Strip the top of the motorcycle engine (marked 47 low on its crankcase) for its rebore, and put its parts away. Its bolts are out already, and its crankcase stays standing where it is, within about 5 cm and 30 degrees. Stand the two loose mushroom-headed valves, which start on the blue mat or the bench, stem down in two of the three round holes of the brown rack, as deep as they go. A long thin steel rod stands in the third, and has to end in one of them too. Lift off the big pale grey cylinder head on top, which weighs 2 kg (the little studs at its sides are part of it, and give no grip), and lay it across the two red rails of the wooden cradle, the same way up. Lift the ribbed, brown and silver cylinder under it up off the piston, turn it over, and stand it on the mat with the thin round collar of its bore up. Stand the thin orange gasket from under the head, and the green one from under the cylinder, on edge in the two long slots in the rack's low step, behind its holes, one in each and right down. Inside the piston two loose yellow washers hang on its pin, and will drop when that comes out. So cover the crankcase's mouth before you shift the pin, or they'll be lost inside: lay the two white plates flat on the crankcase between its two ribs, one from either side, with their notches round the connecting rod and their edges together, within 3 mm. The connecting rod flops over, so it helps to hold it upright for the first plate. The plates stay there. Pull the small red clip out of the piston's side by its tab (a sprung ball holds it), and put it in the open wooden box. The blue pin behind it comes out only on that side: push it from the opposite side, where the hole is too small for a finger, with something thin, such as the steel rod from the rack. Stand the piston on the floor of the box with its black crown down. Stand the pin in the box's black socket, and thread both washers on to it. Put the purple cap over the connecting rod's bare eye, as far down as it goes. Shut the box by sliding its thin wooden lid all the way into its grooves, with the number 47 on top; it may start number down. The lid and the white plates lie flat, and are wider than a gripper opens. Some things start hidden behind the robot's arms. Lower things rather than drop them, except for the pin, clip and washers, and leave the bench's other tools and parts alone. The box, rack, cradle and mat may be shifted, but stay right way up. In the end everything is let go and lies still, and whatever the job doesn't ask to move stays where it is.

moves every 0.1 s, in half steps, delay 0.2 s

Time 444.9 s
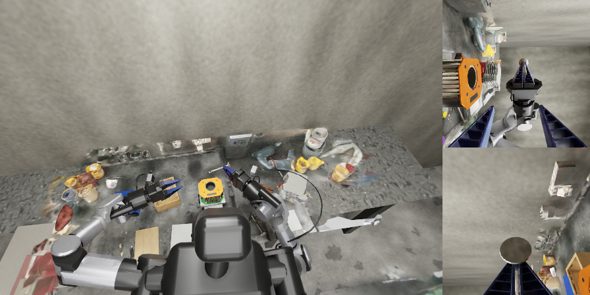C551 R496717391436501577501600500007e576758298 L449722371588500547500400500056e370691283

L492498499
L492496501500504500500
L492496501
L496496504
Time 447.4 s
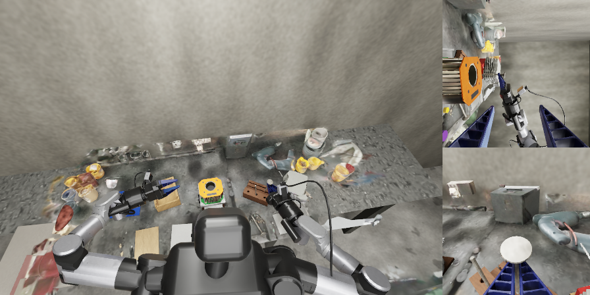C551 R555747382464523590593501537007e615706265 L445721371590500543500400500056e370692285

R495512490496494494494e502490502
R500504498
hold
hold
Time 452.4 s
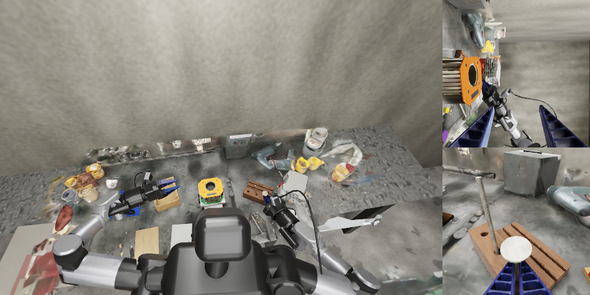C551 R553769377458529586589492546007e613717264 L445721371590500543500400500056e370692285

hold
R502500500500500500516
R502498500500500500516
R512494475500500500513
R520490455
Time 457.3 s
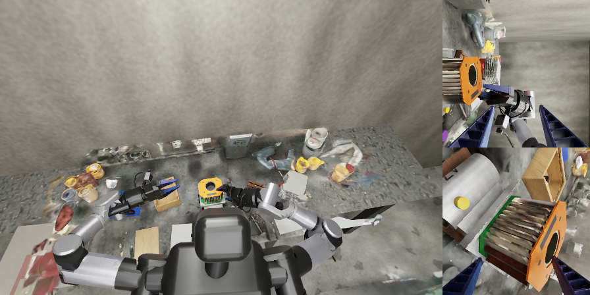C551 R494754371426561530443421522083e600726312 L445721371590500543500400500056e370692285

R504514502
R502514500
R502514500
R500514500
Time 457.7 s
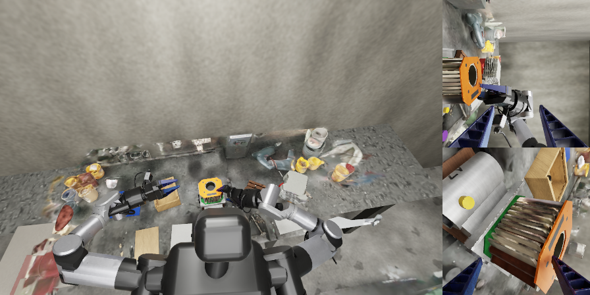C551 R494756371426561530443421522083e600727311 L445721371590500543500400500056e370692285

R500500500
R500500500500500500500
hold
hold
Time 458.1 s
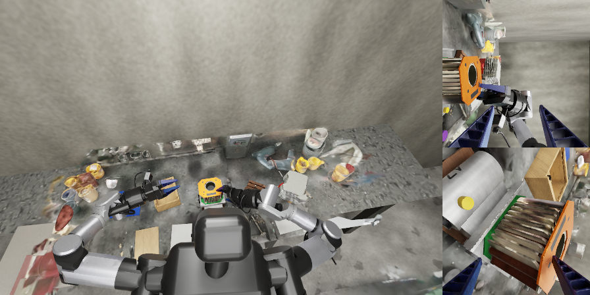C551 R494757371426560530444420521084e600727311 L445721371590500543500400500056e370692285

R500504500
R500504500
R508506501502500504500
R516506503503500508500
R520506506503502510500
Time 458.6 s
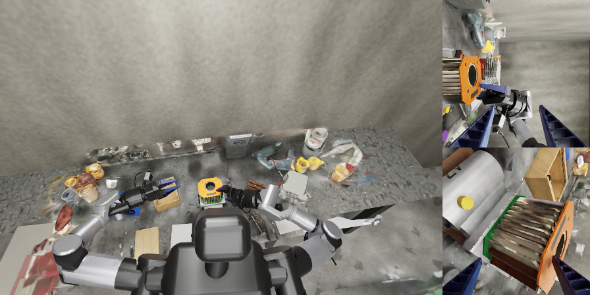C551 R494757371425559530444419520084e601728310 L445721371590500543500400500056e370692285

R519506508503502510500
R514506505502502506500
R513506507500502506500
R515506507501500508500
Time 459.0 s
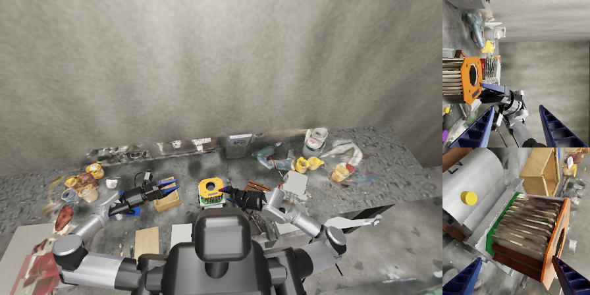C551 R496757372421553532450415518084e603728304 L445721371590500543500400500056e370692285

R515506507502502506500
R516506505502502506500
R518504505504502506500
R515504507502502506500
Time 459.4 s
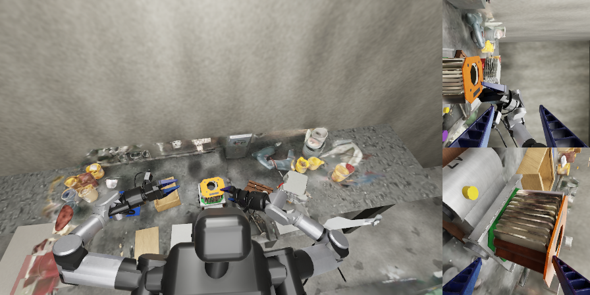C551 R498757372419548532455412516084e605728301 L445721371590500543500400500056e370692285

R508504505
R506504502
R504504502
R504504502
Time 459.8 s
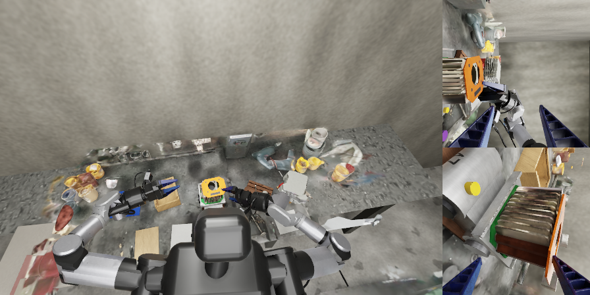C551 R500758373417545533458411515084e606729298 L445721371590500543500400500056e370692285

R504502502
R502502502
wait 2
R508502501
R516504503
R512494503
R506482500
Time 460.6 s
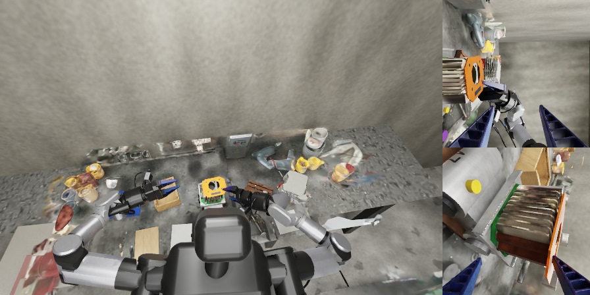C551 R501758373417545533458411515084e606728298 L445721371590500543500400500056e370692285

R496476506505500510486
R487470511510500523486
R489478515510500529477
R490478519512500531483
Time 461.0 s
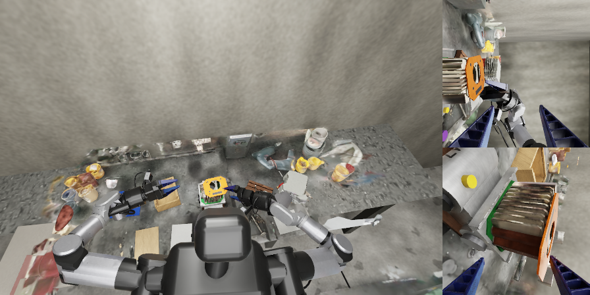C551 R502755374415540534462409513075e606729297 L445721371590500543500400500056e370692285

R492480523509502533476
R492480521509502533484
R494478522511502533476
R494478522511502533483
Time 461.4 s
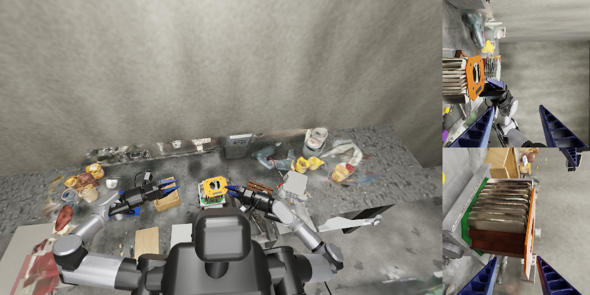C551 R499751377408518536482402505044e599741291 L445721371590500543500400500056e370692285

R499486516504502520467
R501494508500502506475
R502492504502502502489
R500496502
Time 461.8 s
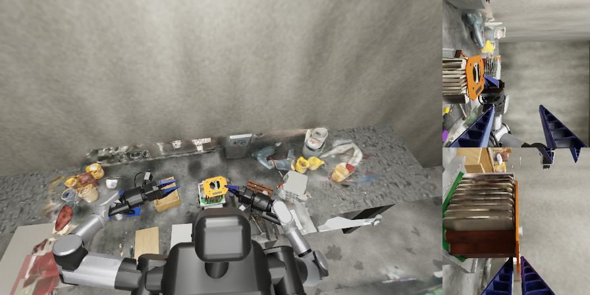C551 R498749380407500536500400500006e589752288 L445721371590500543500400500056e370692285

R500496502
R502496502
R500496502
hold
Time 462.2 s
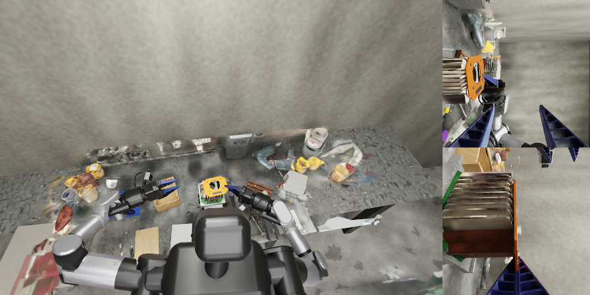C551 R498748380407500537500400500002e589752288 L445721371590500543500400500056e370692285

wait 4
R506480502492504503498
R512460505485510507498
R518472505479514508498
R520494506473516512498
R520506506469516512498
R518506505469516514498
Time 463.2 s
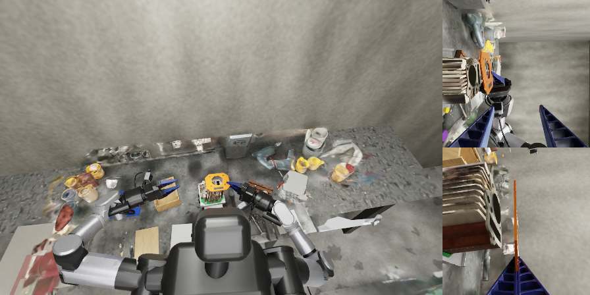C551 R502742383411499545507401512002e594748287 L445721371590500543500400500056e370692285

R518504505469516514498
R516506505469514514498
R513502507469512512498
R513502507469512512498
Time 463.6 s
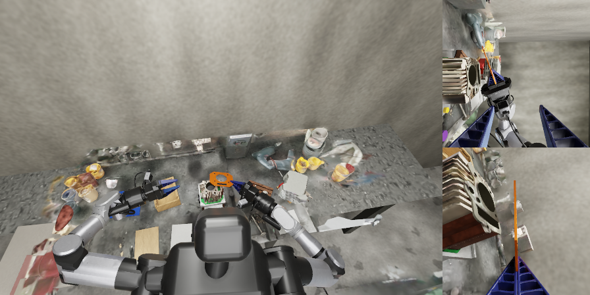C551 R506743385417502556520408533002e602739287 L445721371590500543500400500056e370692285

R514502505471512512498e536390551
R514506505467512513498
R513504507467512513498
R513502509469512514498
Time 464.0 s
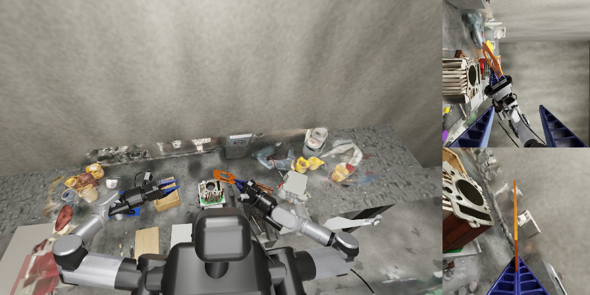C551 R510743387423508564534421551002e611718296 L445721371590500543500400500056e370692285

R513500509469512516498
R513500511469512516498
R513500511469514514498
R515500511469514514498
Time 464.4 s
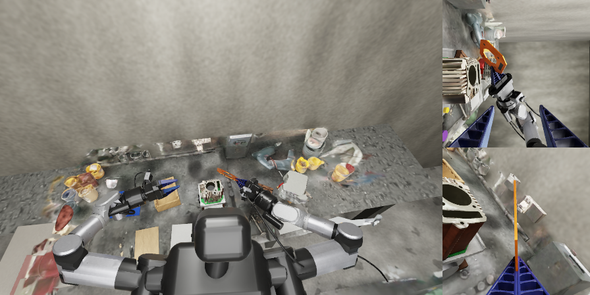C551 R513744389428515568548440564002e612707301 L445721371590500543500400500056e370692285

R513498511471514516498
R515500511471514516498
R513500511469514516498
R513498513469516516498
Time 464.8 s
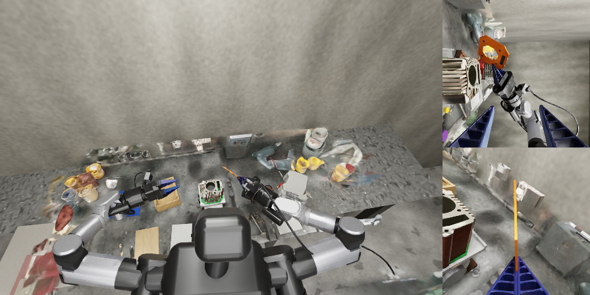C551 R516744391433523571561462570002e612699303 L445721371590500543500400500056e370692285

R513496513471516514498
R515498513471516514498
R515498515471516514498
R515498515471518514498
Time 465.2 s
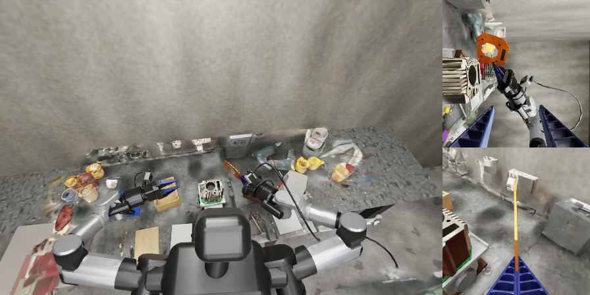C551 R519744393438533571572486568002e610692305 L445721371590500543500400500056e370692285

R515496515473518514498
R515498515473518514498
R517498515471520514498
R515496515473520514498
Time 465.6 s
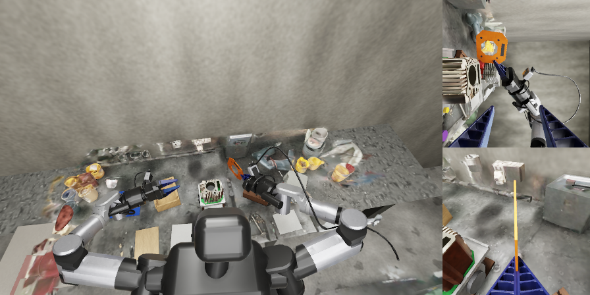C551 R521745395443542571580509559002e609687307 L445721371590500543500400500056e370692285

R509494511485512509498
R509498511485512507498
R511502511477518512498
R509496511485512509498
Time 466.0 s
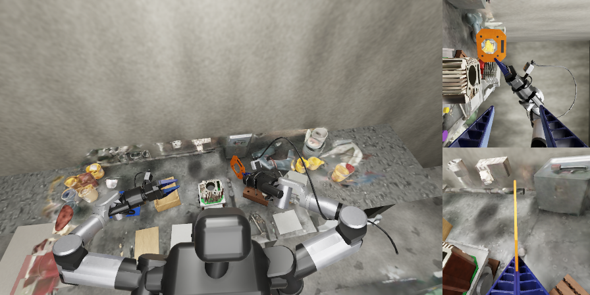C551 R523744397447549569584524548002e608684308 L445721371590500543500400500056e370692285

R509498511483512507498
R511500511475520512498
R509496511485514507498
R506496506
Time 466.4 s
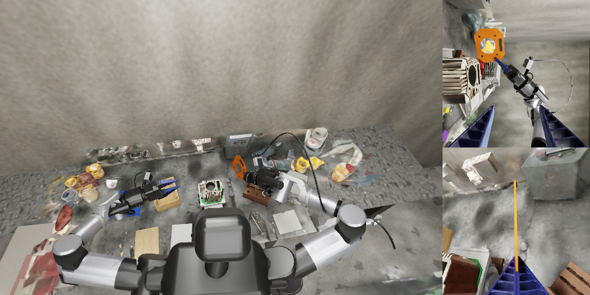C551 R525745398451557566587538532002e606682310 L445721371590500543500400500056e370692285

R500496504
R500496504
R500496502
hold
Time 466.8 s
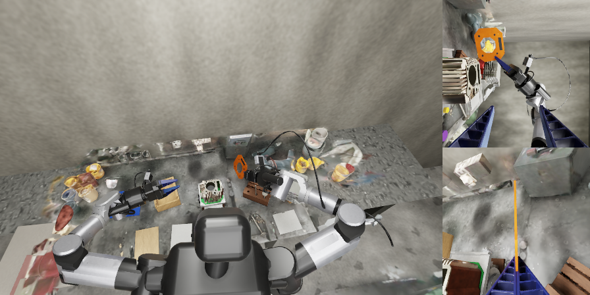C551 R525745399453558566587540527002e606682311 L445721371590500543500400500056e370692285

R506498504489510507498
R509498509477520512498
R511498513473524512498
R509496513475524512498
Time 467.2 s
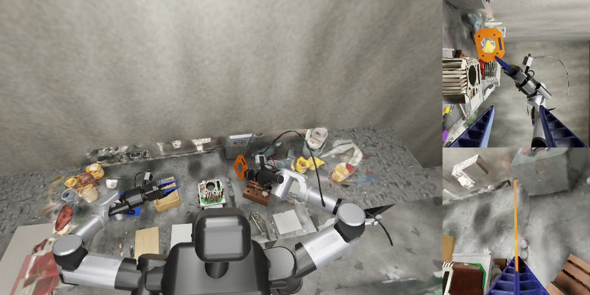C551 R526744399453560565587543523002e606682311 L445721371590500543500400500056e370692285

R509496513475524512498
R509498513475524512498
R509498513475526512498
R511498511475528510498
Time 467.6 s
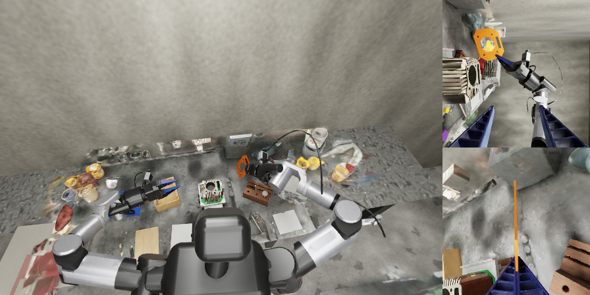C551 R528744401459569559584554495002e603681315 L445721371590500543500400500056e370692285

R509496511477528510498
R509496509477528510498
R509498509477528510498
R509498509477528510498
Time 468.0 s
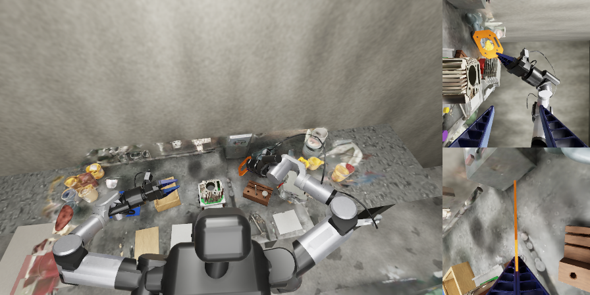C551 R530744403465577554576557468002e600681319 L445721371590500543500400500056e370692285

R509498507477528508498
R509496509477530508498
R507496509479530508498
R507498507479530508498
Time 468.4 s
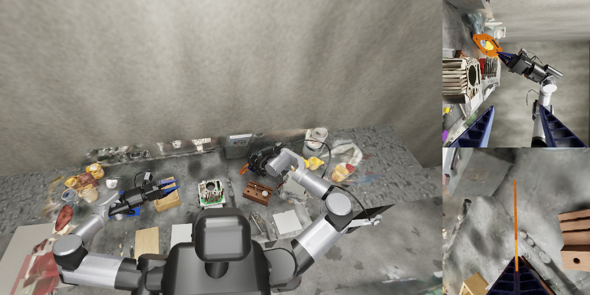C551 R531744404469583547564555447002e597681322 L445721371590500543500400500056e370692285

R508500505479532506498
R510500505481532507498
R510500503481532507498
R512502501481532507498
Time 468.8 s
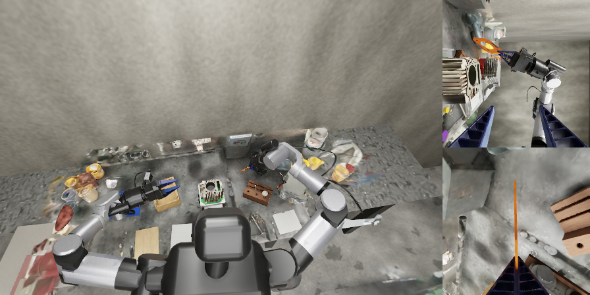C551 R533743406475588540544547423002e593681327 L445721371590500543500400500056e370692285

R510500501481532507498
R512502501481534507498
R510502499481534507498
R510502497483532507498
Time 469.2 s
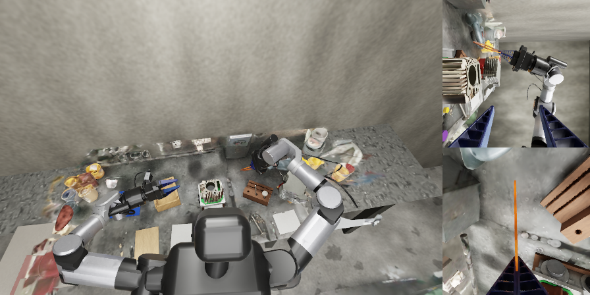C551 R535743406479592533521537410002e590681329 L445721371590500543500400500056e370692285

R510502497483532507498
R512504495483534507498
R513504493483534509498
R513502491485534509498
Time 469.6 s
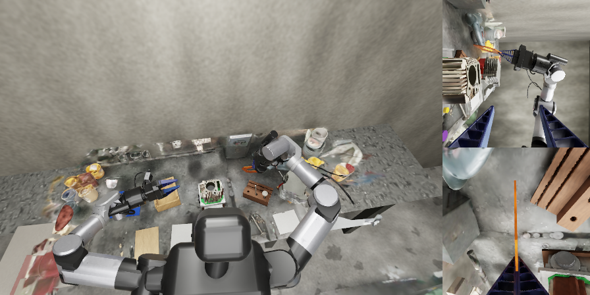C551 R537743406481594527499527404002e588680331 L445721371590500543500400500056e370692285

R513504487485532511498
R514506481485530513498
R522514478485526515498
R524518474487520517498
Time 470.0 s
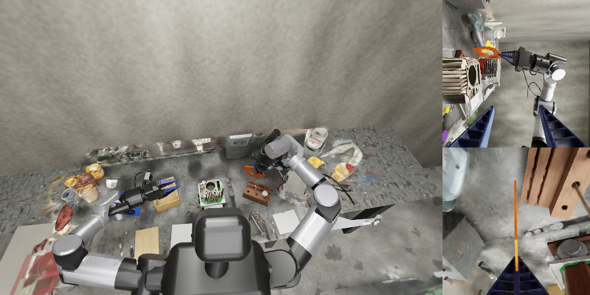C551 R539743404480596521474516405002e588680330 L445721371590500543500400500056e370692285

R518514481493512509498
R515514487
R515514489
R519518489
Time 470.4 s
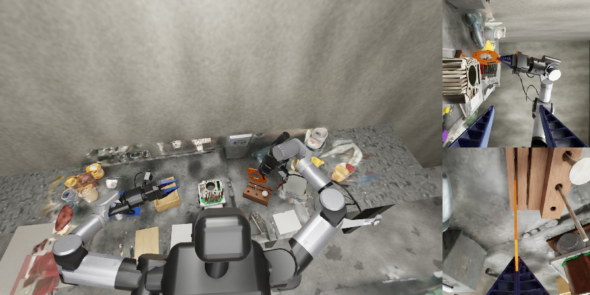C551 R543746400473595517459505409002e593682327 L445721371590500543500400500056e370692285

R513514493
R513512493
R513510493
R511512493
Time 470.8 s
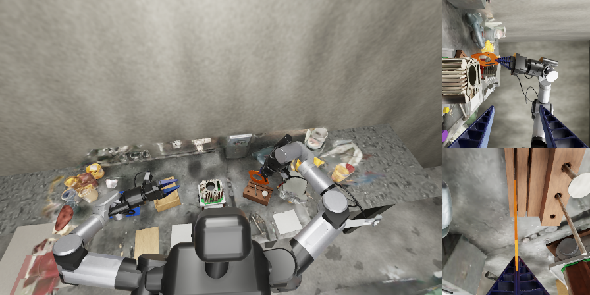C551 R546748398473595517459505409002e596683325 L445721371590500543500400500056e370692285

R509512493
R506508494
R502504496
hold
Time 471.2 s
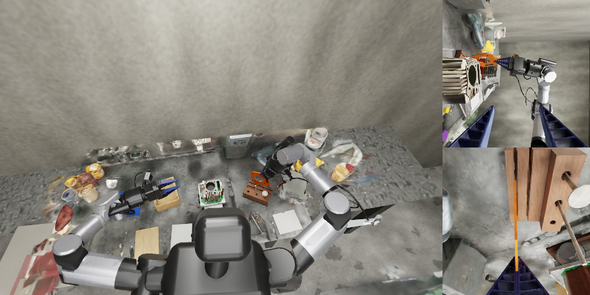C551 R548750397474595517459505409002e597683323 L445721371590500543500400500056e370692285

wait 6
R502506500500502502498
R502512500
R502512500
R500512500
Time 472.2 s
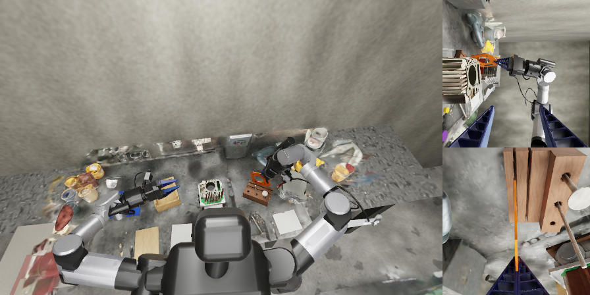C551 R548751397473595517458504409002e597683323 L445721371590500543500400500056e370692285

R500516500
R502514500500500502498
R502512500
R502508500
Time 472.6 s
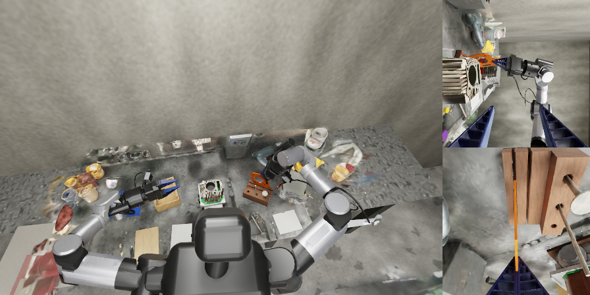C551 R548753397472595517458504410002e598684323 L445721371590500543500400500056e370692285

R502506500
R502508500
R502512500
R502516500
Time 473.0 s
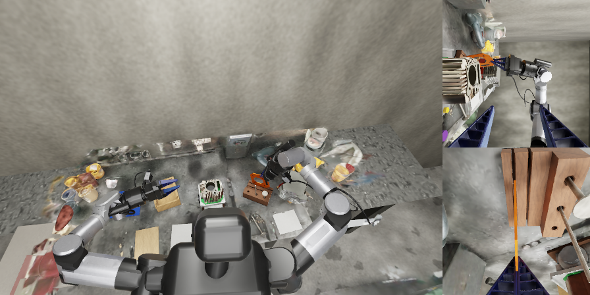C551 R548755397471594517457504410002e598685323 L445721371590500543500400500056e370692285

R502518498
R502518498
R502518498
R502518498
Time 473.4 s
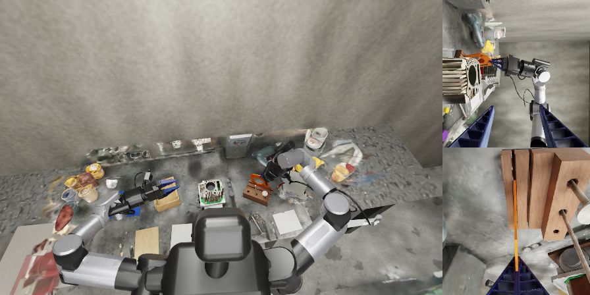C551 R549757398471594517457504410002e598686323 L445721371590500543500400500056e370692285

R502518498
R502518498
R500512498
R500500500
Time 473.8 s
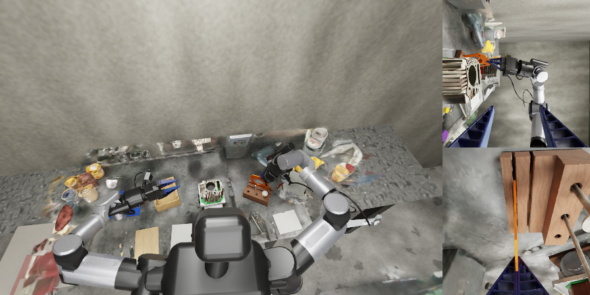C551 R549760398471594518457504410002e598687323 L445721371590500543500400500056e370692285

R500500500500500500498
hold
hold
hold
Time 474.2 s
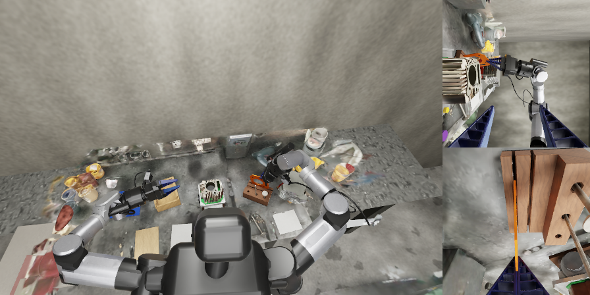C551 R549760398471594518457504410002e598687323 L445721371590500543500400500056e370692285

hold
R502500500500500500514
R502500502500500500506
R502500504500500500505
R502498504
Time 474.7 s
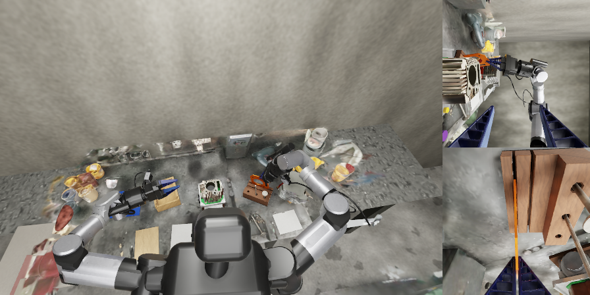C551 R549760398471594518457504410007e598687323 L445721371590500543500400500056e370692285

R498468502
R496438500
R496420506502500500540
R498422506502500500540
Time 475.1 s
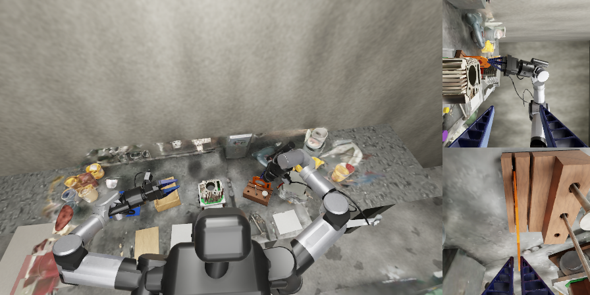C551 R549759398471594517457503410009e598687323 L445721371590500543500400500056e370692285

R498454504502500502535
R498484504502500502516
R502498500500500500506
R500498500
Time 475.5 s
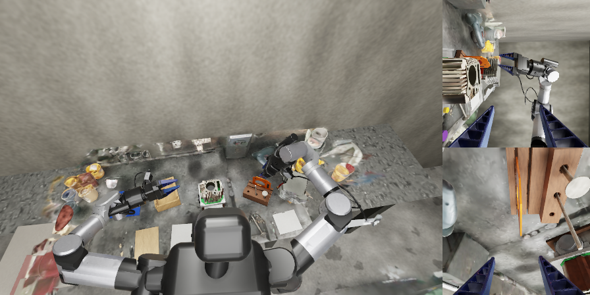C551 R548745398471594518458504409056e597683323 L445721371590500543500400500056e370692285

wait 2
R496500502500498498500e498500502
R488500501502490496500e493500507
R474502500505476492500e487502515
R464502499507466491500e478504522
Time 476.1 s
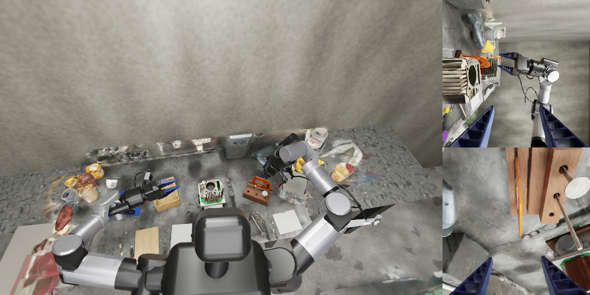C551 R548745398471594517459504409059e596683324 L445721371590500543500400500056e370692285

R450502498509456489500e472504528
R444502496511448485500e465504531
R434502493511440483500e457504535
R430500492513434483500e451504538
